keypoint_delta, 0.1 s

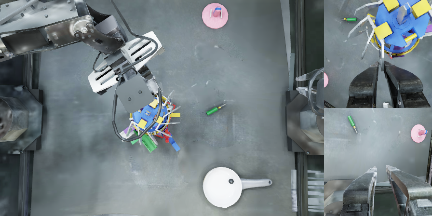R 296 474 78, -41 89 19, -10 -25 96, 14. L -37 498 83, 35 89 -29, -83 15 -53, 2. Camera 721, 0 100 6, 100 0 0

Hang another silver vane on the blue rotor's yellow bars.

R500500500499499504500501496 L501495499498502506491503501
